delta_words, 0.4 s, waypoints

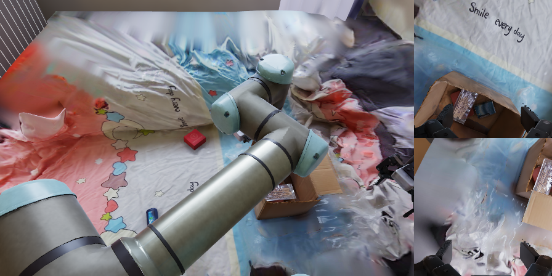R 475 617 298, 0 100 0, -40 0 92, 87. L 145 635 457, 1 100 4, -52 -3 85, 88. Camera 916, 0 78 63, 100 0 0

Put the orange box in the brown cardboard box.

R right 0 tipaway 0 open 1 L left 182 down 54 away 50 tipaway 2 ccw 21 tipright 1
